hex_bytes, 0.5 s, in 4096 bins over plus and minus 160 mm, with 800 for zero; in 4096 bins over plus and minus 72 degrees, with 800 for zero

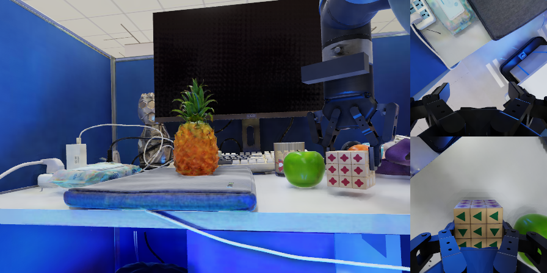R 246 34 443, 0 100 0, -70 0 71, 54. L -315 -245 378, 1 100 0, 73 -1 -68, 85. Camera 91, 0 -3 100, 100 3 0

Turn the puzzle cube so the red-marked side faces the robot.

7FB8008027FC7F544DD2A800800800800800800003
